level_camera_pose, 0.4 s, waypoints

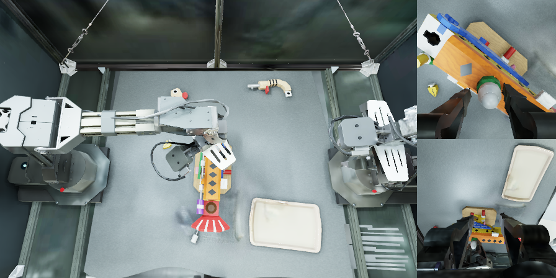R 292 512 139, -30 95 1, 3 3 -100, 36. L 10 652 186, 0 100 0, 58 0 -81, 37. Camera 828, 0 95 32, 100 0 0
R573628285470595501503503400036 L502663297500600500558500419037

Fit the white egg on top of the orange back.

L503663296501600499600499497037
